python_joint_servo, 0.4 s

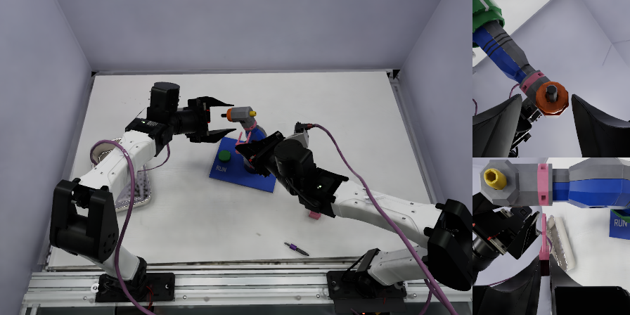R joints 51 77 49 8 21 79, 295 18 230, 82 47 -32, -12 -41 -90, 10. L joints -18 90 68 -13 35 -111, 380 58 243, 45 -76 -47, 78 8 62, 59. Camera -155 47 969, 50 -1 -87, -1 -100 1
right.servo_j([0.894, 1.341, 0.864, 0.148, 0.370, 1.381])
right.gripper.move(0.010)
left.servo_j([-0.309, 1.568, 1.179, -0.229, 0.614, -1.941])
left.gripper.move(0.059)

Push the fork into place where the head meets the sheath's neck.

right.gripper.move(0.000)
left.servo_j([-0.326, 1.582, 1.197, -0.198, 0.606, -1.946])
left.gripper.move(0.060)
